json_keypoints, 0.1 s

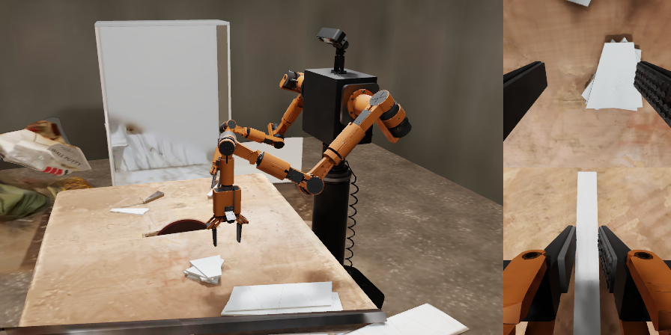R 442 -327 33, 40 50 -77, 81 -59 4, 20. L 604 397 135, 2 -1 -100, 100 0 2, 71. Camera 980 1681 882, -32 -88 -34, -94 34 0
{"right": {"points": [393.5, -387.0, 125.1, 426.1, -315.7, 32.0, 458.1, -339.2, 33.7]}, "left": {"points": [602.1, 398.2, 254.7, 649.5, 396.8, 135.4, 558.4, 396.7, 134.0]}}

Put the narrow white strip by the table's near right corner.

{"right": {"points": [307.7, -349.7, 124.0, 330.2, -275.5, 31.7, 350.6, -284.8, 31.9]}, "left": {"points": [602.2, 398.1, 254.7, 650.3, 396.8, 135.5, 557.7, 396.7, 134.0]}}
